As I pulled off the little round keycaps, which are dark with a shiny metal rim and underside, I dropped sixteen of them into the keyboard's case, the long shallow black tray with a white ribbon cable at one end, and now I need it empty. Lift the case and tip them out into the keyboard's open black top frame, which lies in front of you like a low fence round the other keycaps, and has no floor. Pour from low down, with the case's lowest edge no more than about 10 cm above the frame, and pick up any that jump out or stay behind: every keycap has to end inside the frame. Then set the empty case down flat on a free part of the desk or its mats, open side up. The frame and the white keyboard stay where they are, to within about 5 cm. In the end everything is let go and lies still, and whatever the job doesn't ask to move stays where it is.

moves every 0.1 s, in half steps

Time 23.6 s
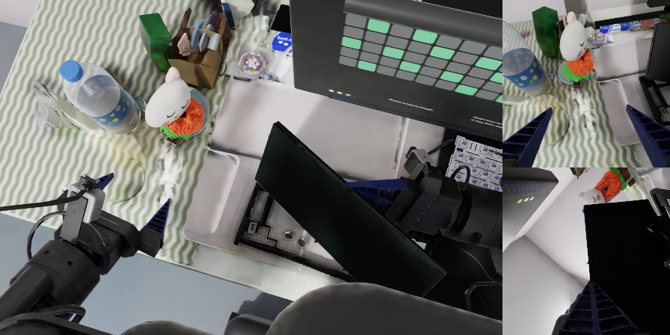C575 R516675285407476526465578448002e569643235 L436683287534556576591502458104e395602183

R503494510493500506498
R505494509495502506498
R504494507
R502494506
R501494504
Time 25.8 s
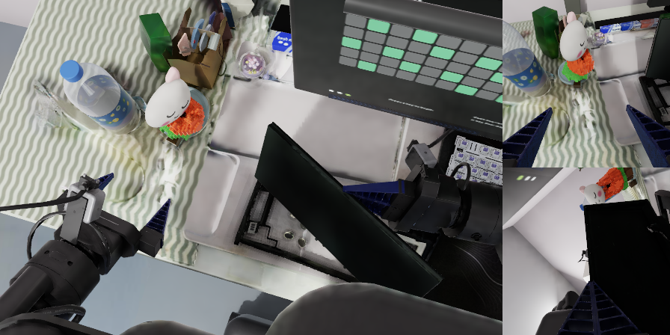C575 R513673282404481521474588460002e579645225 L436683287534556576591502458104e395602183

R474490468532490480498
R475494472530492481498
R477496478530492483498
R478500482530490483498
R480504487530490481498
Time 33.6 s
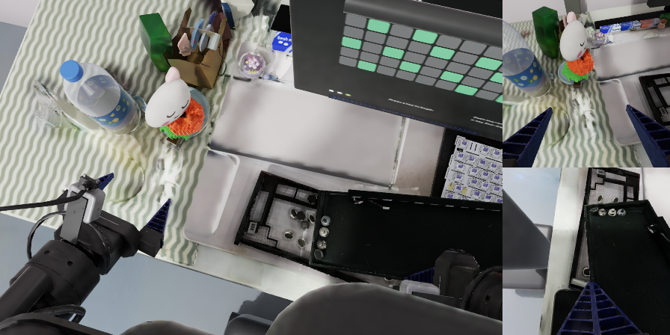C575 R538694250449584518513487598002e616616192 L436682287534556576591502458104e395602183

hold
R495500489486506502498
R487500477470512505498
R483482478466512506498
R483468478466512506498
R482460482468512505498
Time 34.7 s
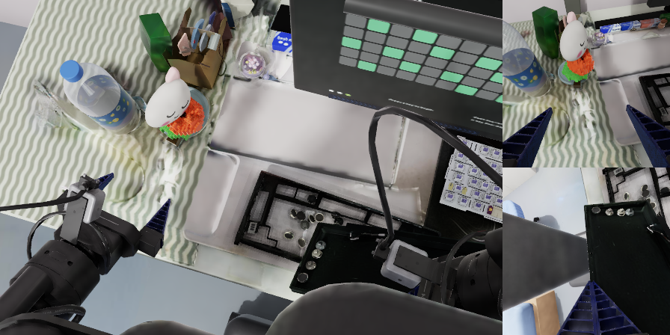C575 R528679239444581483538544582002e613619210 L436682287534556576591502458104e395602183

R470466492471520500498
R470468492471522500498
R473472500471522500498
R473474502471522502498
R475476507473526502498
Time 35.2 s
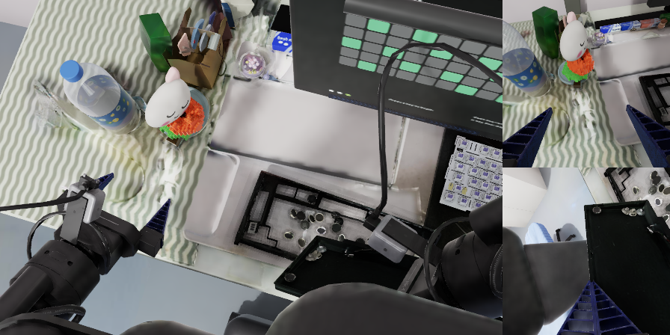C575 R520671238438574474552563557002e610621217 L436682287534556576591502458104e395602183

R476476509473526502498
R475478516474526504498e487516506
R477480521475528506498e489518503
R480482523475528506498
R481484527476528505498
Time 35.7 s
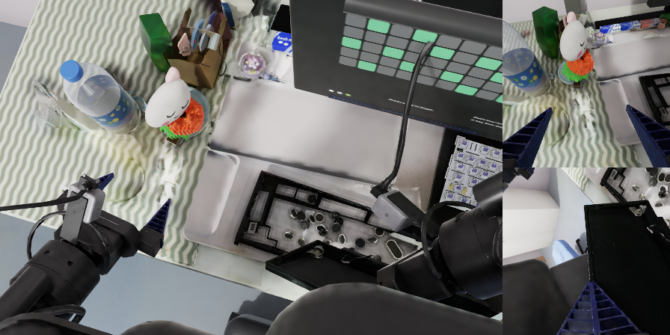C575 R515666242429566474561575526002e607624218 L436682287534556576591502458104e395602183

R483486528476530505498
R485486527475530507498
R490488528476528509498
R492490530475530507498
R495492531475530507498
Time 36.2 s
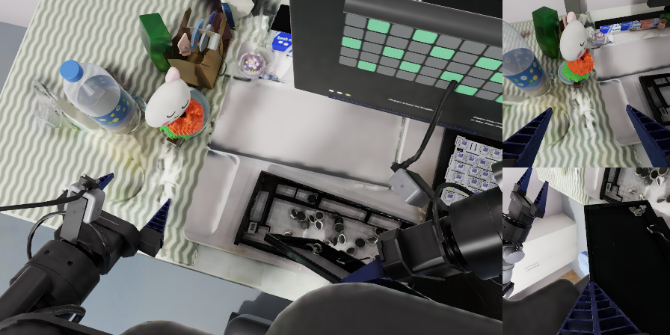C575 R512663250420556482559581491002e607626216 L436682287534556576591502458104e395602183

R497494530478530509498
R501496531478530509498
R502496529476530511498
R509498529479530513498
R516498525479530515498
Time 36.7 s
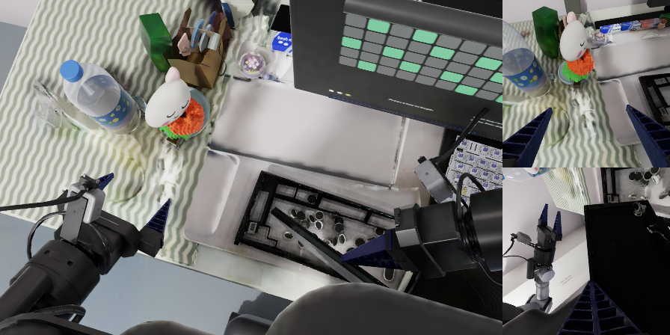C575 R512661258411546495544581461002e607628209 L436682287534556576591502458104e395602183

R521500523480530516498
R521502521479530519498e492518452
R525506520479530519498e490520453
R525504522479528519498
R530508522479526521498
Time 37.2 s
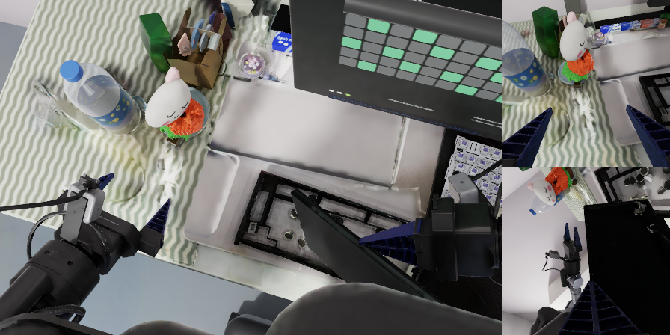C575 R519662264406531512517577439002e606631198 L436682287534556576591502458104e395602183

R529508521481524520498
R518508511487516512498
R513506509488512510498
R516506510489512512498
R517508507489510512498
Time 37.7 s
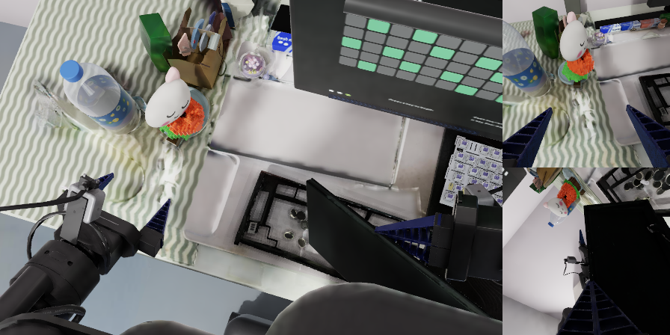C575 R524664267405522522500570429002e604634193 L436682287534556576591502458104e395602183

R512504505491508511498
R507502504492508509498
R507502504493506506498
R510502505493506506498
R510502505492506509498
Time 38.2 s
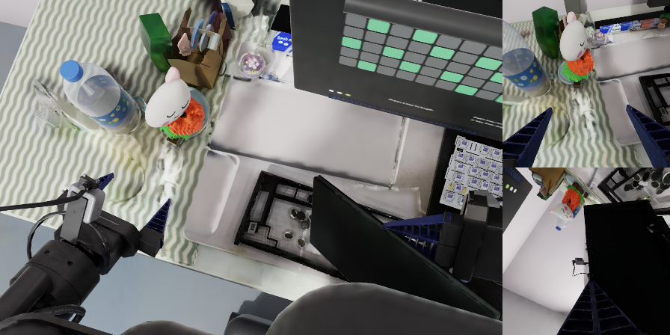C575 R527666268405518527491566425002e602635192 L436682287534556576591502458104e395602183

R506504500494504508498
hold
hold
R498496501
R498496501
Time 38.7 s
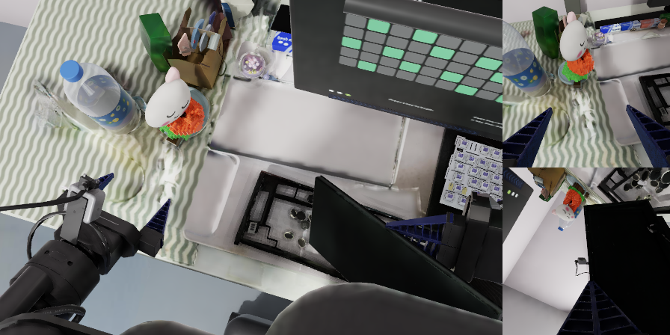C575 R527666269405516528489564424002e602636192 L436682287534556576591502458104e395602183

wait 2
R496486501513494494498
R495476504526488488498
R496472507533486486498
R496478507533484486498
R494488508533484486498
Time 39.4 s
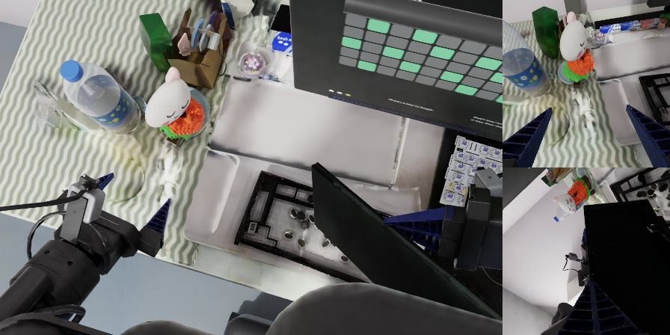C575 R526661270405521522505581442002e603634196 L436682287534556576591502458104e395602183

R493496512533486486498
R491500513531486486498
R489502514531486486498
R488508508531486486498
R484514503531484486498
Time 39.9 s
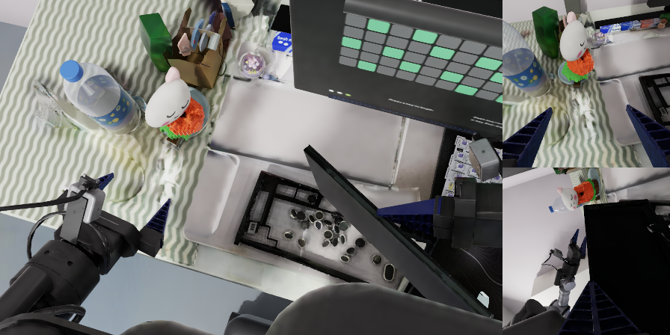C575 R524663273405528516522593471002e603635202 L436682287534556576591502458104e395602183

R482514501531484484498
R481512499531486486498
R482514501533486486498
R481518506531486486498
R480520510531484486498e484512517
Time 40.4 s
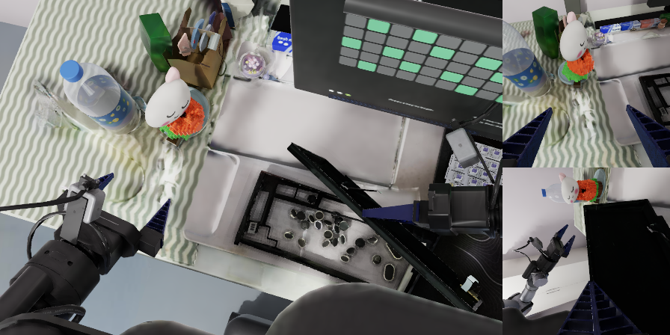C575 R520667273408536513537593503002e601636206 L436682287534556576591502458104e395602183

R483522511531484486498
R484522515533486486498
R485528519533486486498
R483528520531486486498
R487532525531486486498
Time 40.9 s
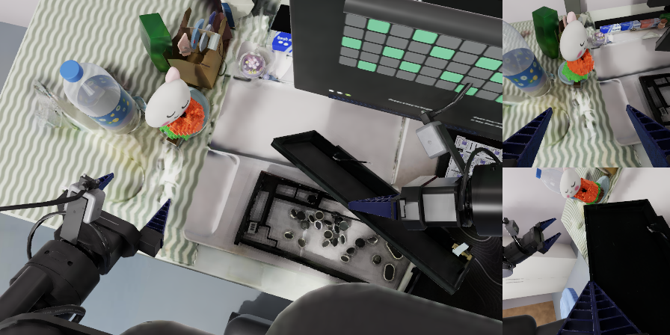C575 R516675278412545512546581536002e598638211 L436682287534556576591502458104e395602183

R485534527531486486498
R486534531531486486498
R487536533531486486498
R490538536531486486498
R489538534531486486498
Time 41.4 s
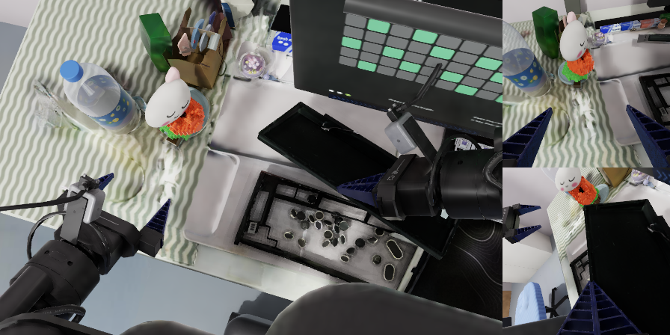C575 R513684286416552515548559564002e593640217 L436682287534556576591502458104e395602183

R489540534533488486498
R488542529533486486498
R487544525531486484498
R489542526531486484498
R490540528531486486498
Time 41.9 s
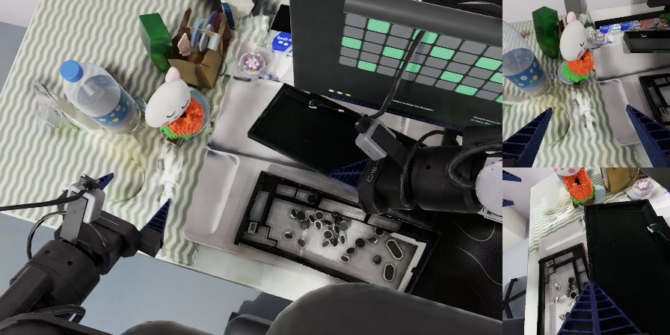C575 R510696293421558521544530585002e588642220 L436682287534556576591502458104e395602183

R489542524531486486498
R487546520533486486498
R488546516531486486498
R491542511528488488498
R494528508519492492498
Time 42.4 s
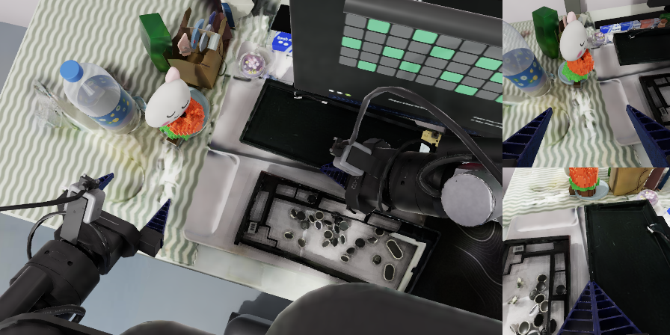C575 R508706298425561527535500594002e584645220 L436682287534556576591502458104e395602183

R497522503506498498498
R499522504
R499522502e505492511
R500516500e512490511
R504514501
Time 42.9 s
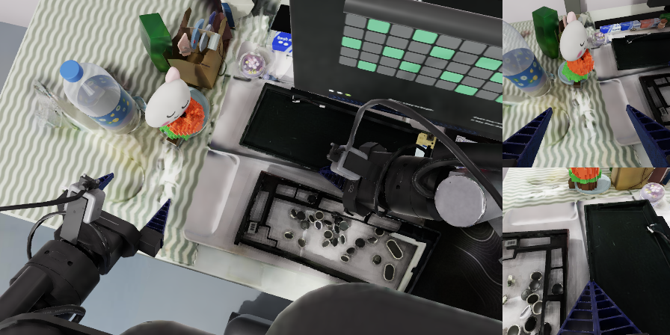C575 R507711298425560528534500594002e584644221 L436682287534556576591502458104e395602183

R501512504
R499512504
R499508502
R502510501
R502512501
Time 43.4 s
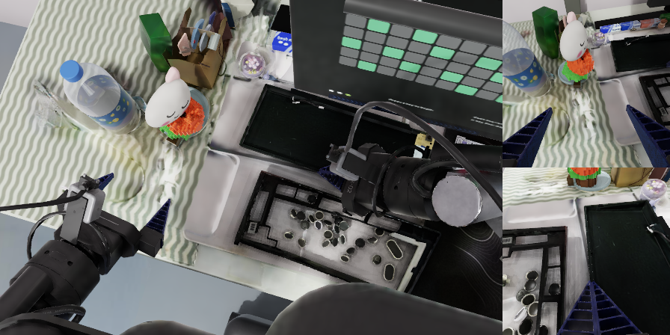C575 R507714298425560528535499594002e586642224 L436682287534556576591502458104e395602183

R502510499
R504506499
R504504499
R504504499
R504504499
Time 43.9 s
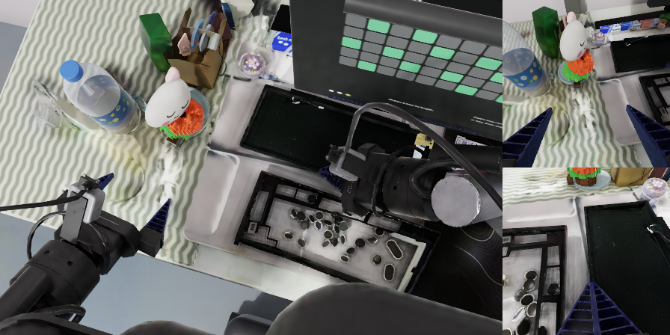C575 R507714298425560528535499594002e587640226 L436682287534556576591502458104e395602183

R502504499
R502504499
R502504499
R504504499
R504504499
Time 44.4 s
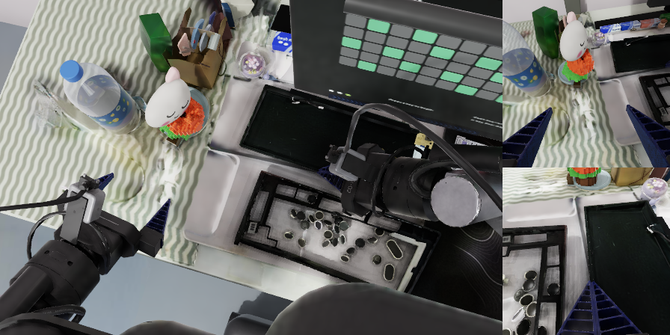C575 R507714298425560528535499594002e588640226 L436682287534556576591502458104e395602183

R502504499e496506493
R502504499e496506493
hold
hold
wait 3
R502502499500500500515
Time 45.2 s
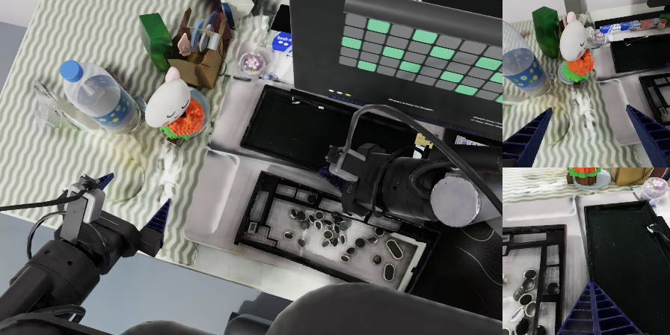C575 R507714298426560528535499594004e588640226 L436682287534556576591502458104e395602183

R502500499500500500515
R504492499500500500512
R507484496
R520462492502514499505
R531446486502528499500
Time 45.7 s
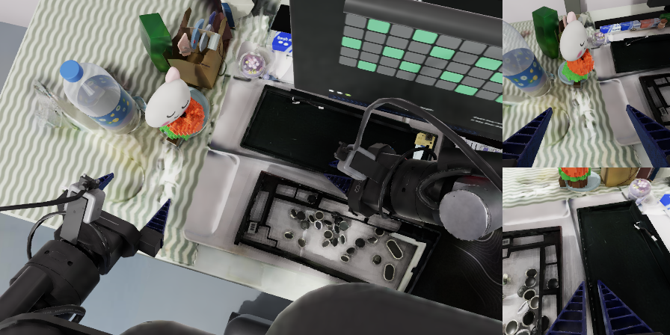C575 R512709298429561535544499590020e593637222 L436682287534556576591502458104e395602183

R541436469502528501505
R551430460502526501500
R562430463502524501500
R562432463501520502500
R568438461500520500500
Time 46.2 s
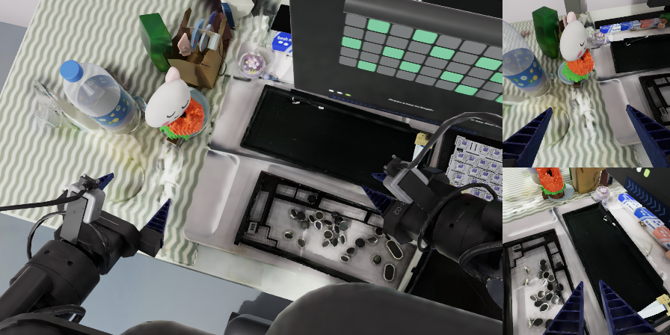C575 R528693289439561551564499577024e606630203 L436682287534556576591502458104e395602183

R570440460502518499500
R539466476502508501500
R509488495
hold
hold
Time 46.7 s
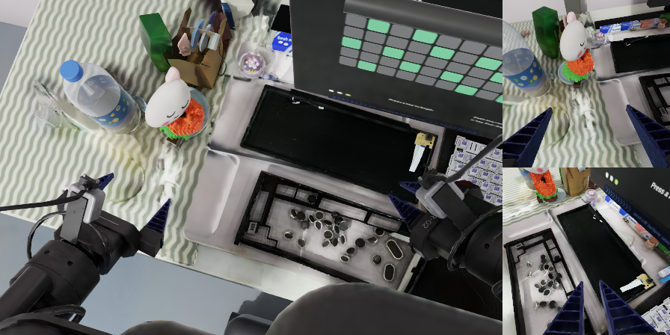C575 R535687285442560555568498573024e611625194 L436682287534556576591502458104e395602183

hold
hold
hold
hold
hold
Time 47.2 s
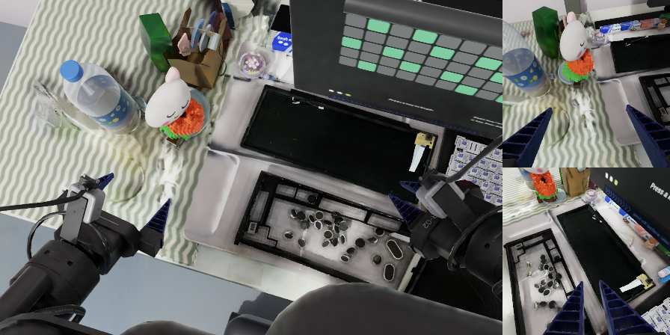C575 R535687285442560555568498573024e611624194 L436682287534556576591502458104e395602183

hold
hold
hold
hold
hold
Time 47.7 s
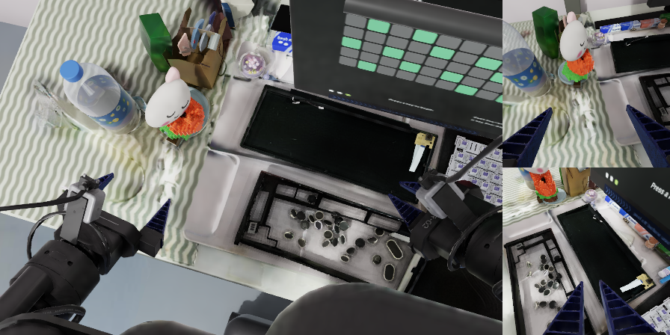C575 R535687285442560555568498573024e611624194 L436682287534556576591502458104e395602183

done
